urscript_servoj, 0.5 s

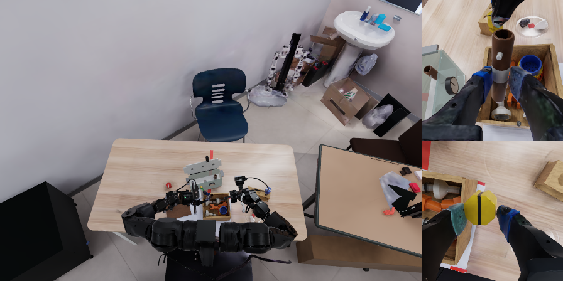R joints 15 46 -39 107 52 -26 -59, 276 -127 121, 36 21 -91, 24 -96 -13, 30. L joints -30 -52 70 95 -23 -25 -13, 244 14 165, 22 -89 -39, -97 -16 -18, 16. Camera -161 -4 1321, 54 1 -84, 4 -100 1
servoj([0.2655, 0.8066, -0.6855, 1.8636, 0.9105, -0.4533, -1.0377]) # right
rq_move(171) # right
servoj([-0.5303, -0.9067, 1.2222, 1.6596, -0.3935, -0.4287, -0.2183]) # left
rq_move(210) # left

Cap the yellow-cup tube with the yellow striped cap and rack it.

servoj([0.3831, 0.9934, -0.5970, 2.1579, 1.0375, 0.0905, -1.1812]) # right
rq_move(255) # right
rq_move(255) # left
